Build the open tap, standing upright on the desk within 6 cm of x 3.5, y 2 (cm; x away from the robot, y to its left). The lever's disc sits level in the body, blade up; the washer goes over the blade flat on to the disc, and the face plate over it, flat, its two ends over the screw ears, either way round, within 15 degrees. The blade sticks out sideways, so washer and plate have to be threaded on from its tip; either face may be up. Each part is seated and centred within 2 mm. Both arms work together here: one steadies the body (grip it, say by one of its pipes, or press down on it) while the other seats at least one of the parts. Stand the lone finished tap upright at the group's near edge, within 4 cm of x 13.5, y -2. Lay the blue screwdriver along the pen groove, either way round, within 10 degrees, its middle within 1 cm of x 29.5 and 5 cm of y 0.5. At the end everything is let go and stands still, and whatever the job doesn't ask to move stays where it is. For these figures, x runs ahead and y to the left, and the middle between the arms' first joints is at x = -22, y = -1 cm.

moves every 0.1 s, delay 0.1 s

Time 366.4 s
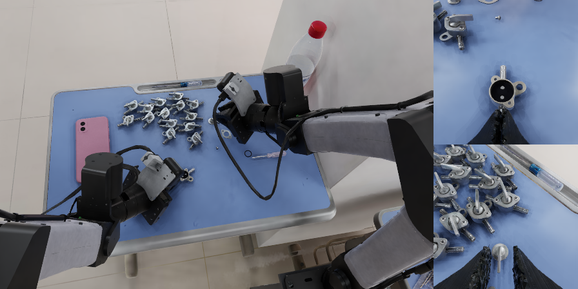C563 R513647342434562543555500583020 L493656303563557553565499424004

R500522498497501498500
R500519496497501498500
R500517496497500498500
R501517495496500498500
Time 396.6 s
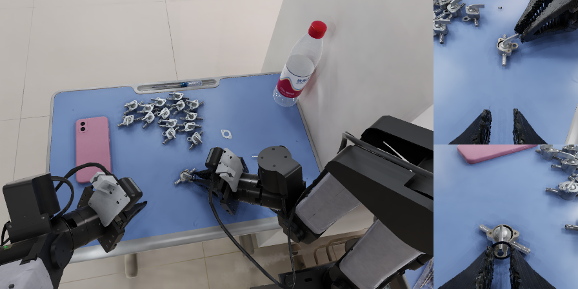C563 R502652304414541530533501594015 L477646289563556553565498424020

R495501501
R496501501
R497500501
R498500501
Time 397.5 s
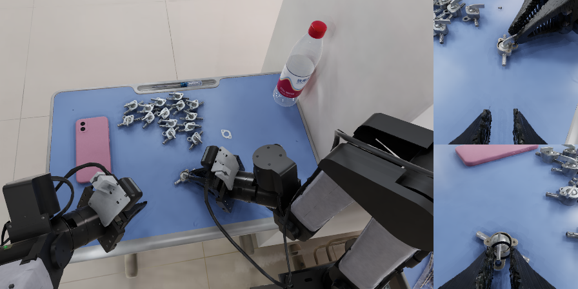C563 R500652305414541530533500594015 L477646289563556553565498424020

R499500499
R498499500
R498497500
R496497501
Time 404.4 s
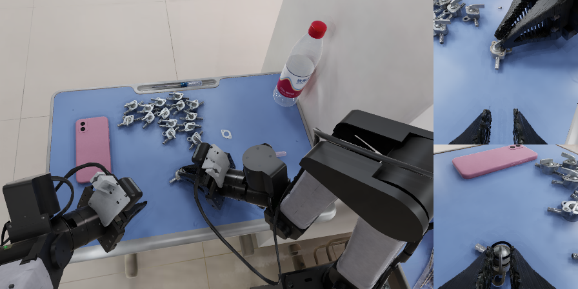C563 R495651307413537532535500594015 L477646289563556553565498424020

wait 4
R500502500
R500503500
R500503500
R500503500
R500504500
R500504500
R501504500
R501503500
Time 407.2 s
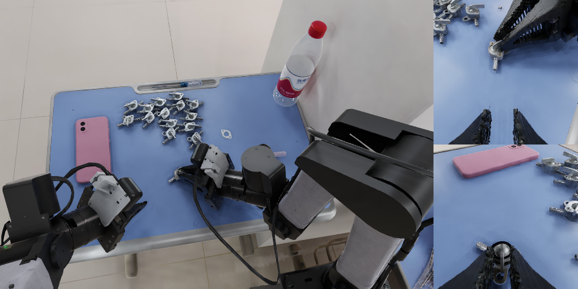C563 R494651307413537532534500594015 L477646289563556553565498424020

R501500500500500500512
R501500500500500500507
hold
hold
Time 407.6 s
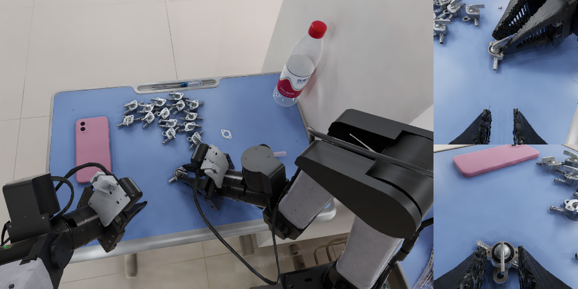C563 R494652307413538532534501594027 L477646289563556553565498424020

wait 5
R503500497498500499500
R507501494496500497500
R516496493494502495500
R523487494493504494500
R531484502493515489500
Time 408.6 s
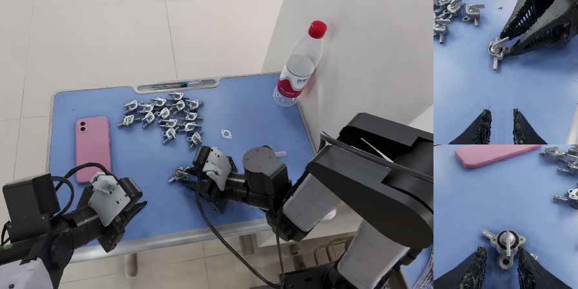C563 R497651305414542531535503594027 L477646289563556553565498424020

R538491507490525483500
R540504512486537476517
R540515514481546471517
R534517517478549471510
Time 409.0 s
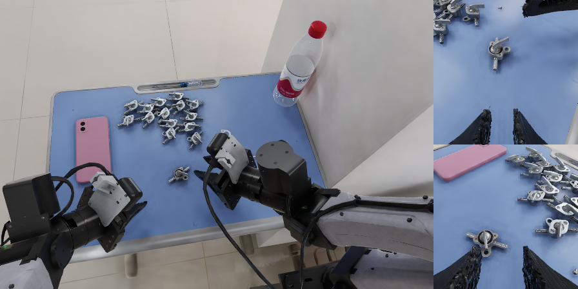C563 R505643307428551547555502583039 L477646289563556553565498424020

R533511520477552474500
R534507519475553477500
R534509515473553479500
R533510512470552482500
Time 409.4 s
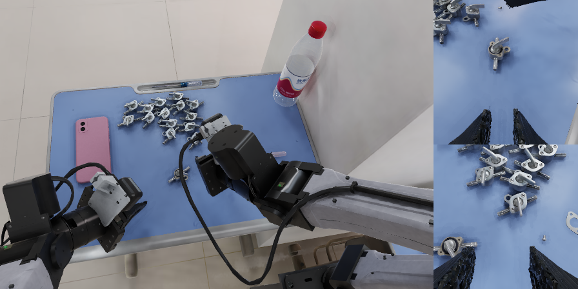C563 R508643314465574557587503550044 L477646289563556553565498424020

R532509509469552485500
R532507508467552490500
R533505509466553493500
R530505508466552498500
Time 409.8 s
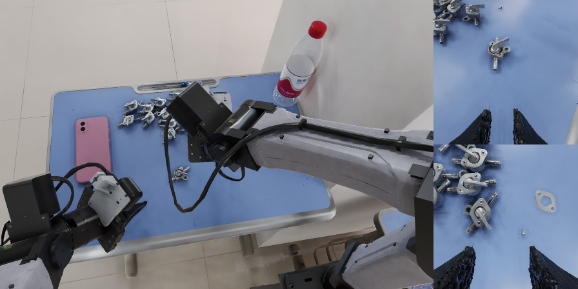C563 R510644322497591542600502503044 L477646289563556553565498424020

R524505506465550503500
R521507506467546507500
R518508508470543510500
R515515504477532508500
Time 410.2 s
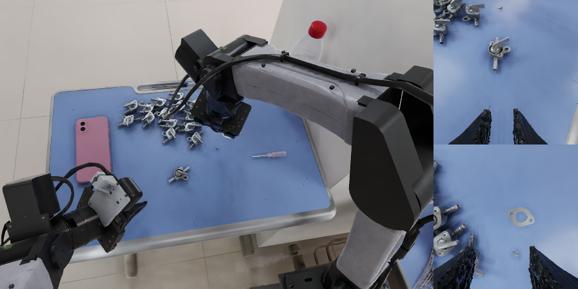C563 R515645333504599517589504454044 L477646289563556553565498424020

R511522501483522506500
R508525493488512502500
R506524492491506500500
R504519491493503499500
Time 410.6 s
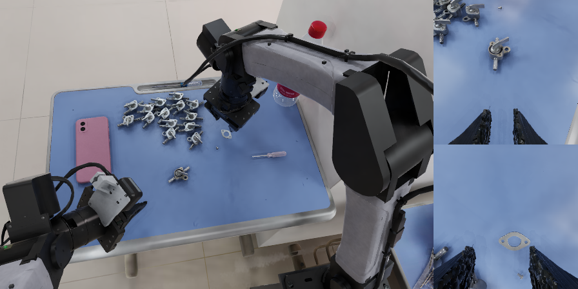C563 R519650337500600504576503435044 L477646289563556553565498424020

R504515489493501498500
R505511490494501498500
R505509490494501499500
R505508490494501499500
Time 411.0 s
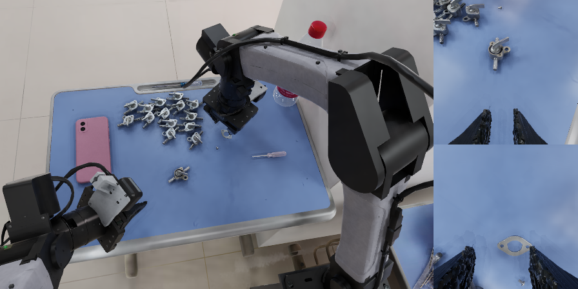C563 R519653336499600503575502434044 L477646289563556553565498424020

R504507491494501499500
R504506491495501498500
R505506492495501498500
R505506492495501498500
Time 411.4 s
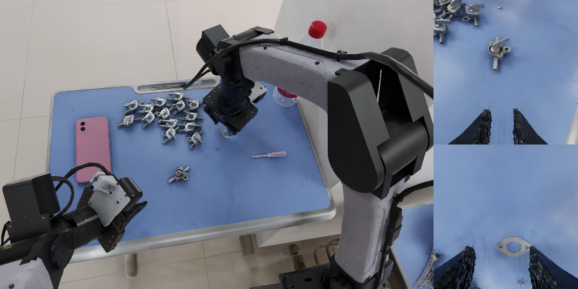C563 R519653336499600502575502434044 L477646289563556553565498424020

R505505492495501498500
R505502493496501498500
R504500495
R503499497
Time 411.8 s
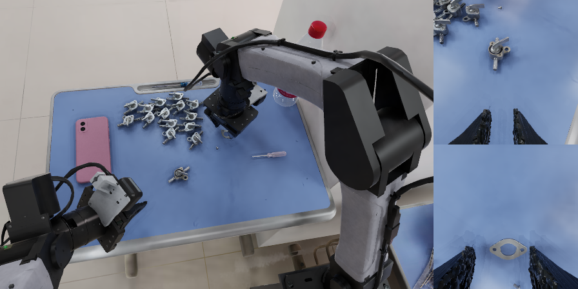C563 R519655335500600499575499434044 L477646289563556553565498424020

R501499498
hold
hold
hold
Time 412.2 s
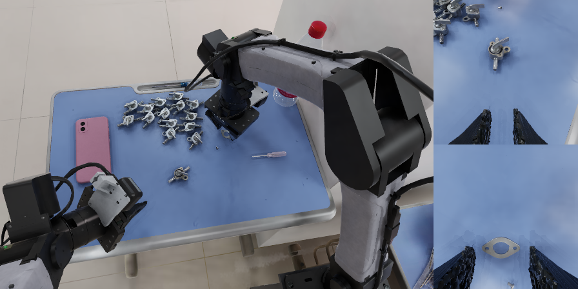C563 R520655334501600498575497433044 L477646289563556553565498424020

R499499502
R499499502
R499499502
R499499502
R499499502
R499499502
R499499502
R499499502
R499499501
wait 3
R499500501
R499501501
R499503501501499501500
R499505502
R500507502501498501500
R500509502
R500509502
R500510501500497500500
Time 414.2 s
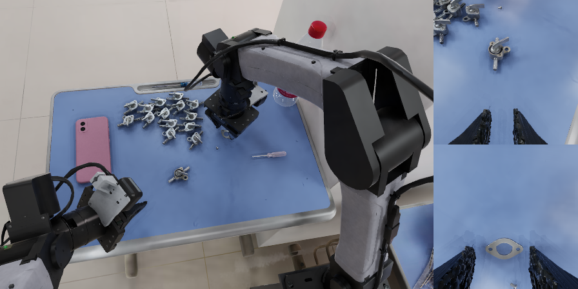C563 R520655334501600498575498433044 L477646289563556553565498424020

R501509500
R501507500
R501505500
R501505500
